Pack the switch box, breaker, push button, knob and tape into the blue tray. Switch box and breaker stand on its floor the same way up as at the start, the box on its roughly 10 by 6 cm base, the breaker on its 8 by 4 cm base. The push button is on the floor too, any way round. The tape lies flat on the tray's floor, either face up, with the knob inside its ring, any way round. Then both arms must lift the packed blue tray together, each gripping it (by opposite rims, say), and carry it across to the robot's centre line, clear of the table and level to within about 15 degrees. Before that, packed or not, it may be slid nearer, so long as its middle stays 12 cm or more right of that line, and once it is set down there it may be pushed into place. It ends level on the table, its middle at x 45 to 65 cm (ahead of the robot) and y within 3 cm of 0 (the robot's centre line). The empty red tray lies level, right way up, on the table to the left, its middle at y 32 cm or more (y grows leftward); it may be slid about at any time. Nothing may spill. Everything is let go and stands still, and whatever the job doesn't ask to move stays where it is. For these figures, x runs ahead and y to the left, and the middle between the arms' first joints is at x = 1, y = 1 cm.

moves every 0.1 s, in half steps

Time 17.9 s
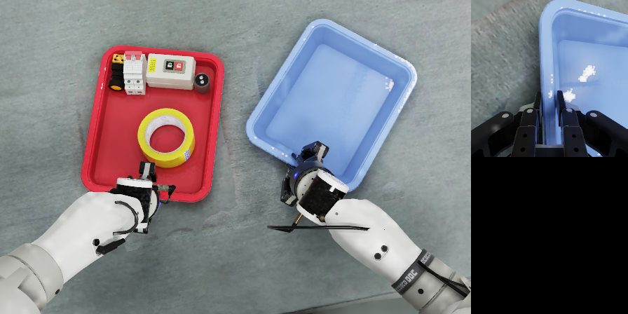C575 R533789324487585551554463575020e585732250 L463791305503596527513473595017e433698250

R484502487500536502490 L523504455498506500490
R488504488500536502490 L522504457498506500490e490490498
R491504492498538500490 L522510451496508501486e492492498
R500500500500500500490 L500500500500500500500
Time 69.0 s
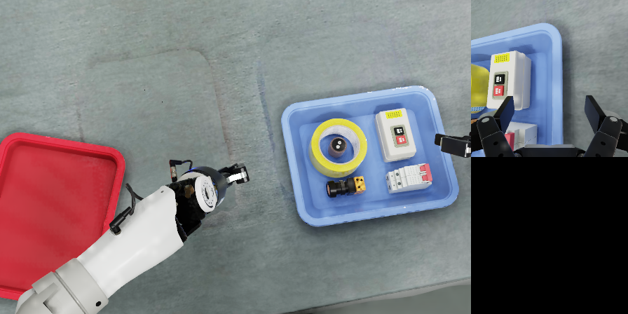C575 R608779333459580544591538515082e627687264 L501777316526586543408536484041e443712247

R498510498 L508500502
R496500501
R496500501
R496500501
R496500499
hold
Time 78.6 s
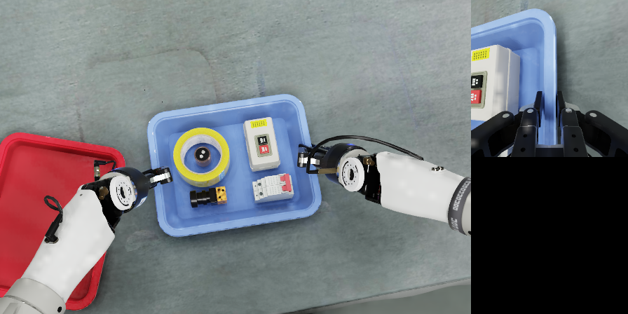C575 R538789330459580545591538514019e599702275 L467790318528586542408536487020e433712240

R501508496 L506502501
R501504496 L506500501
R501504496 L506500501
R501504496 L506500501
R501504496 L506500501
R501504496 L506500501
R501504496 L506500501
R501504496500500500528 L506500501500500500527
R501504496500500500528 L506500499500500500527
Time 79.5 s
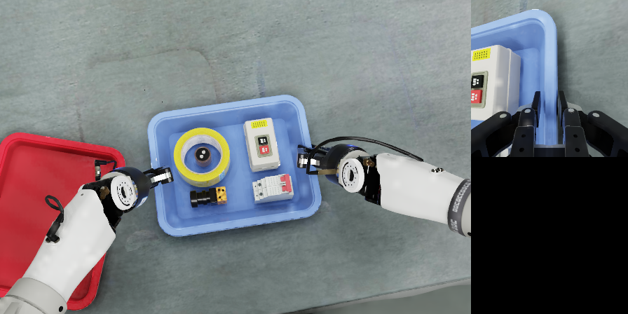C575 R538789330459580545591539514032e599703275 L468790319528586542408537487033e433712240

R500502498498500500522 L504500499500500500521
R502502498498500498506
hold
hold
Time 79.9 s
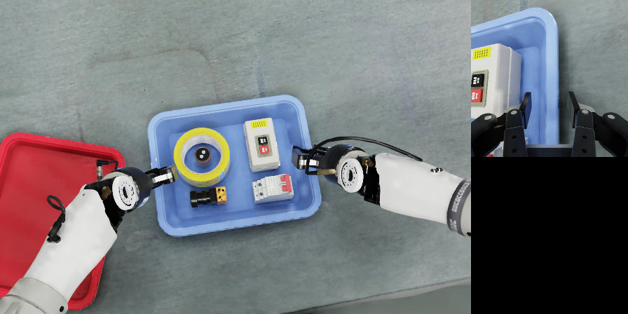C575 R538789330459580544591538514045e600702275 L468790319528586542408537487045e432712240

hold
R509476494 L493472495
R514448489 L490446488
R525430488 L482428486
R529424487 L477424481
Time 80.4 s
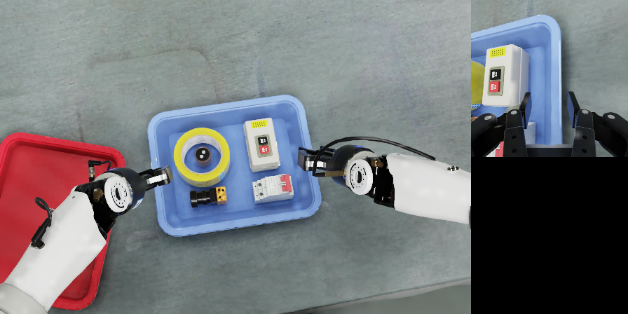C575 R541779326460581543591538514045e607696275 L466779315528586542408536487045e425708237

R543430488 L464428475
R553436488e566464474 L457434469
R555452488e559472470 L455452471
R549466489 L458462474
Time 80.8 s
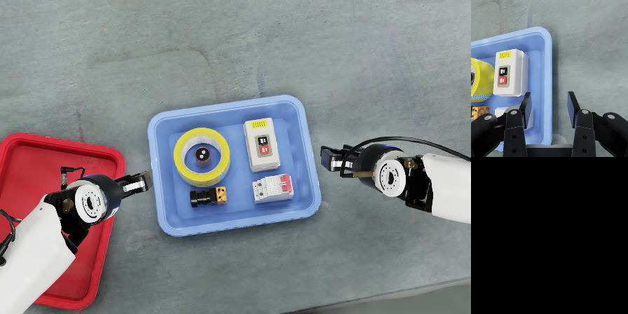C575 R550768323460580544591538514045e618689271 L459767309528586542408536487045e416701231

R529482495 L476480485
R512492502 L490492498
hold
hold
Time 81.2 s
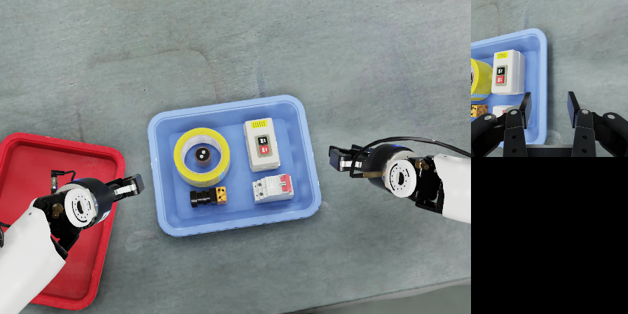C575 R552766323460580544591538514045e621687270 L456766308528586542408536487045e413700229

hold
hold
hold
hold
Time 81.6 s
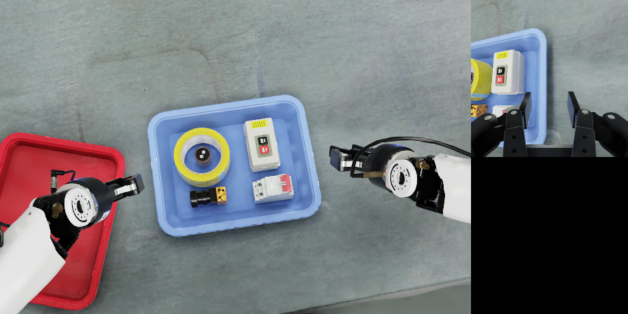C575 R553766323460580544591538514045e621687270 L457766308528586542408536487045e413700229

hold
hold
hold
hold
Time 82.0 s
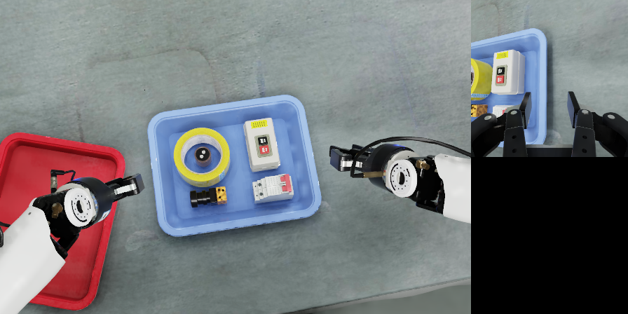C575 R553766323460580544591538514045e621687269 L457766308528586542408536487045e413700229

hold
hold
hold
hold
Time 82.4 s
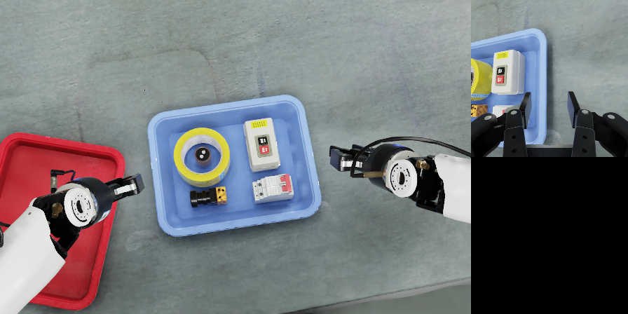C575 R553766323460580544591538514045e621687269 L457766308528586542408536487045e413700229

done
